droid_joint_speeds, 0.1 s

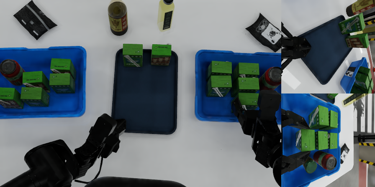R joints 13 -51 12 -111 -64 31 -30, 443 -335 88, 71 -1 -71, -1 -100 1, 65. L joints -8 43 -56 -103 40 23 19, 374 54 20, 59 -42 -69, -58 -82 0, 0. Camera 134 -10 1176, 28 1 -96, 3 -100 0

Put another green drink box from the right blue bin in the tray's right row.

[0.00, 0.00, 0.00, 0.00, 0.00, 0.00, 0.00, 0.55, 0.00, 0.02, 0.01, -0.03, 0.01, 0.01, 0.00, 1.00]
